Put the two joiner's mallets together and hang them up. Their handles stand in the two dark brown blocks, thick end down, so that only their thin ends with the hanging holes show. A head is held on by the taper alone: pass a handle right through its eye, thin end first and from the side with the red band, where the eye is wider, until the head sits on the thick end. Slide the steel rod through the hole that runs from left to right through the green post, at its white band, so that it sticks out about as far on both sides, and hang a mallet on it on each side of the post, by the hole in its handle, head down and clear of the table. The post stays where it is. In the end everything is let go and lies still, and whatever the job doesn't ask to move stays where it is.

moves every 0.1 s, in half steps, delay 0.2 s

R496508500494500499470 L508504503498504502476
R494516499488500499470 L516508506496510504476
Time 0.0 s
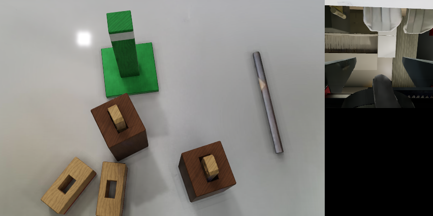C574 R573630271497523597400503496084 L444614248488509599401498488084

R488530501472500499482 L537518514489522507486
R483536504460498498500 L554524520485534511500
R477550512450498497500 L574530526480546514500
R474560517442498496500 L585528531480554516500
R473568527442498496500 L593526534482558516500
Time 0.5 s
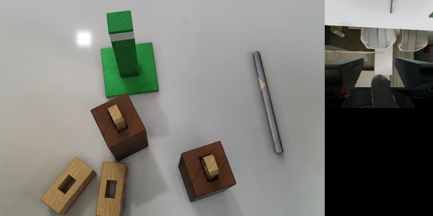C574 R568642271494551586400504491054 L453622251506522597400494507060

R472574535442498498500 L593524534484558517500
R470582541444498496500 L593526534484558517500
R465584547444498496500 L593530534482558516500
R465592549444498496500 L593536534480558516500
R467596549446500497500 L593540532480556516500
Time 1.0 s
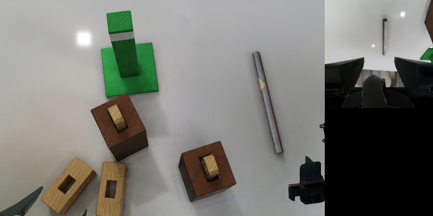C574 R561661278496586550401504486054 L474631259543543579415489552060

R467598549448500495500 L594544530480556516500
R469598549448500495500 L594548528478556516500
R475590544454500495500 L594552526476554516500
R480582534460500496500 L594554524477552514500
R492558519472500497500 L583554518479544512500
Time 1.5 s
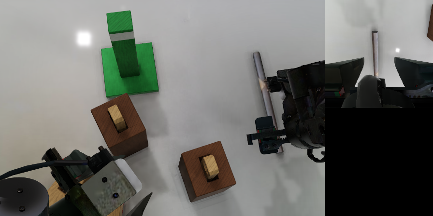C574 R553685294499599511401501483054 L498642268565563543449493586060

R499540508482502498500 L573550513481536510500
R504520500490502497500 L552540505487524507500
R505512494492502497500 L536530500492514503500
R505506494 L516516498496508500500
R505506492 L508508497
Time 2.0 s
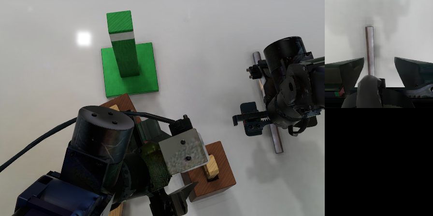C574 R551691298500600503401500483054 L511651272567571524468499595060

R505506492 L502504498
R505506492 L502504498
R502504496 L502504498
R502502498 L502504496
L502502498
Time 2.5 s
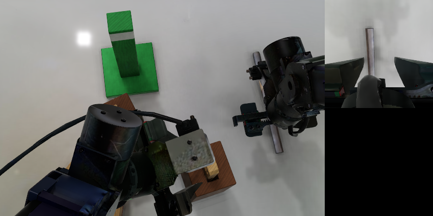C574 R552692297500600501401501484054 L511651272567571523469499595060

hold
hold
hold
hold
hold
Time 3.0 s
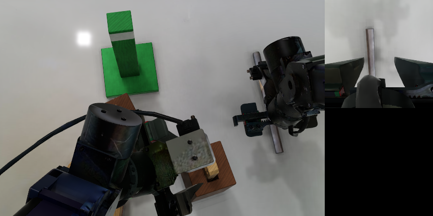C574 R552692297500600501401501484054 L512652272568570522470500595060

R502506500
R504512500
R506514503
R505514507
R505510511
R505510513
R505510513
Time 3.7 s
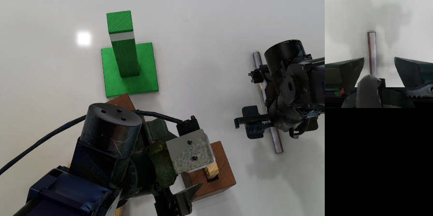C574 R553695296501600499401501485054 L512652272568570522470500595060

R503508510
R503508512
R503508514
R505508513
R505510513
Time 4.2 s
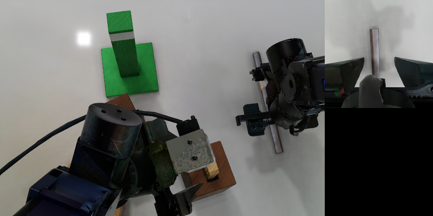C574 R554697298501600499401501485054 L512652272568570522470500595060

R505510513
R503508510
R503508512
R503510514
R505510513
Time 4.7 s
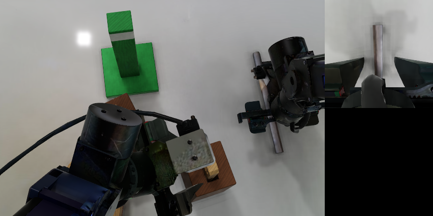C574 R555699300501600499401501485054 L512652272568570522470500595060

R505510513
R500500500500500500500
R500500500
hold
hold
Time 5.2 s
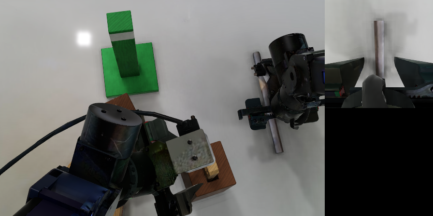C574 R556700301501600499401501485054 L512652272568570522470500595060

R500500500
R500498500
R500498500500500500460
R500498500500500500460
R500498500500500500460
R500498500500500500479
R502498500500500500485
R502498500500500500485
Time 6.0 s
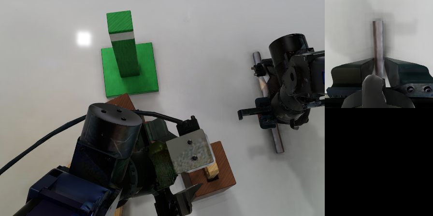C574 R556700301501600499401500485016 L512652272568570522470500595060

R500498500500500500485
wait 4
R500488500 L503508494
R500476500 L507516491498498500500
R497464510504492498490 L517528494
R492458519508484497490 L522536496
R482450536517468492490 L530540505
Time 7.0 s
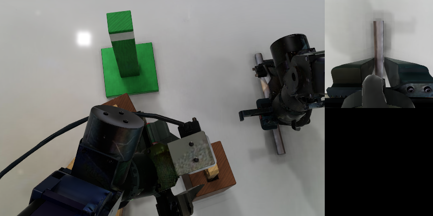C574 R556697300502600497401501485016 L513654271568570521470500595060

R475444544521456490490 L533540511
R469436551527446487490 L529530515
R468432557530440485490 L521520514
R466430563532438483490 L509510511502498502460
R465430565532436483490 L503504506500498502460
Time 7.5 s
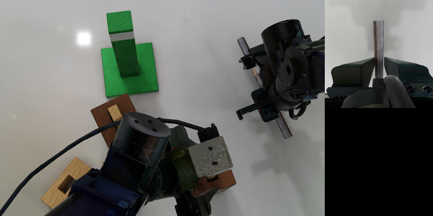C574 R552685307509599514413514454016 L520662272568570520470501595060

R463430565534436483490 L500502504500498502460
R461428566534436483490 L498504500500498502471
R457426568534438483490 L498504500500498502471
R453426568534438483490 L498504502500498502471
R451426567532438483490 L498490502
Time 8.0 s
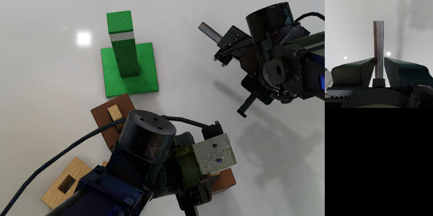C574 R546672319509592538447536423016 L520662272568570520470501595030

R447424567532436481490 L498478500
R445422567532438483490 L498452500
R443418569534438485490 L500430502
R448428559529448489490 L500408500
R451436549525456492490 L500396500
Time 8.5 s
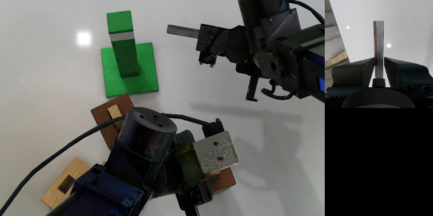C574 R537659331499582557497557418016 L520653273567571521469501595030

R454452534518472498490 L500390498
R455462526516484504490 L500392498
R458468520511492507490 L498412498
R462472518511494507490 L498432498
R472476515509496507490 L481454506505500492490
